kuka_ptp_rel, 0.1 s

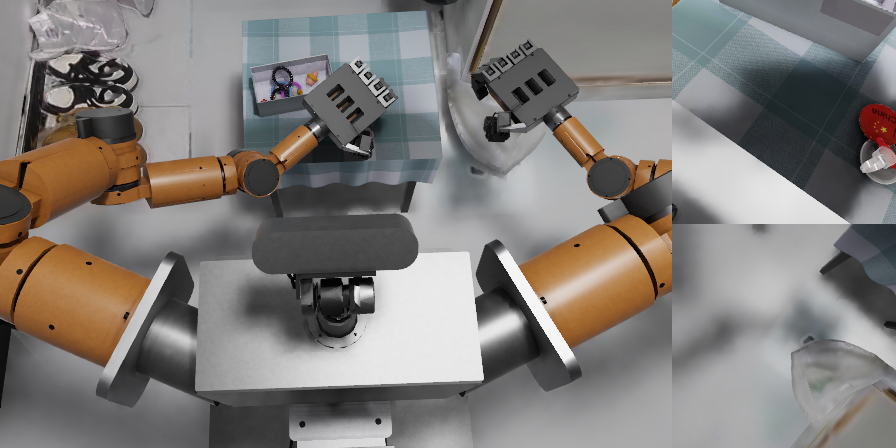R joints 98 -40 39 102 -78 -43 -63, 450 -348 124, 8 8 -99, -99 9 -7, 52, tips -94 -74 149, -106 -127 153, -80 -144 151, -37 -90 43, -19 -109 35. L joints -135 -94 -21 50 -95 32 -113, 450 -87 84, 18 -5 -98, 95 -25 18, 54, tips -94 73 150, -106 130 153, -81 146 152, -37 90 43, -19 109 34. Camera -219 0 1279, 34 -1 -94, -4 -100 -1

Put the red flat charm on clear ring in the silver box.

R: GRIP(50.9)
L: PTP_REL {A1 -0.03, A2 0.01, A3 0.14, A4 -0.12, A5 0.04, A6 0.07, A7 -0.24}
L: GRIP(52.6)
